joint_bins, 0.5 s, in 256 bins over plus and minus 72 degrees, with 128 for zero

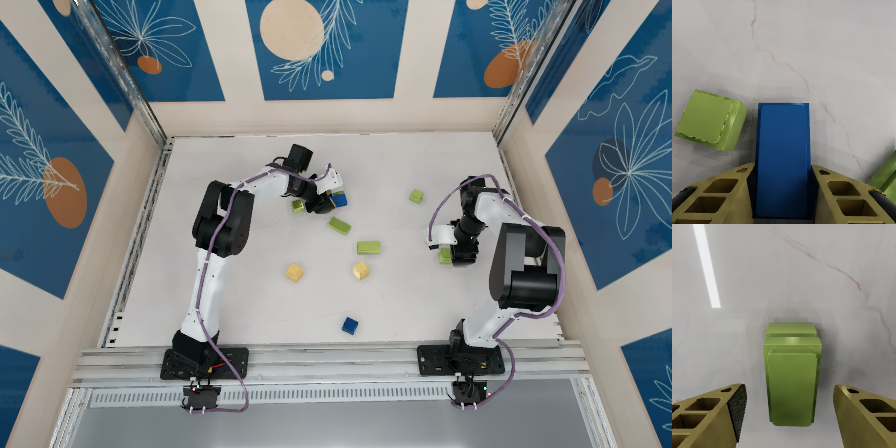R joints -6 95 58 -54 -1 -95, 272 -334 44, -1 1 -100, 100 -1 -1, 54. L joints -24 136 101 -27 31 45, 462 3 16, 15 -63 -76, -97 -24 0, 32. Camera -176 -5 939, 52 -1 -86, -2 -100 0

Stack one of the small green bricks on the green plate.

153 134 141 138 130 193 148 128 120 138 110 129 129 72
